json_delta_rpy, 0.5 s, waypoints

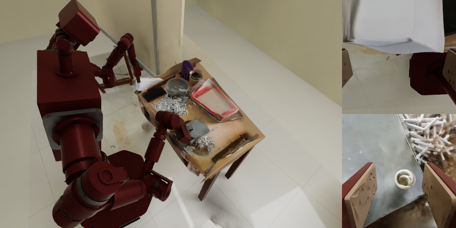R 469 -132 55, 57 -10 -82, -17 -98 0, 36. L 336 404 125, 1 -4 -100, -2 -100 4, 74. Camera 135 -580 934, 27 57 -78, 90 -43 0

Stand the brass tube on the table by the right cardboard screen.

{"right": {"position": {"x": 1.1, "y": -0.6, "z": -1.4}, "rotation": {"roll": -0.1, "pitch": -0.1, "yaw": 0.1}, "grip": 0.05}}
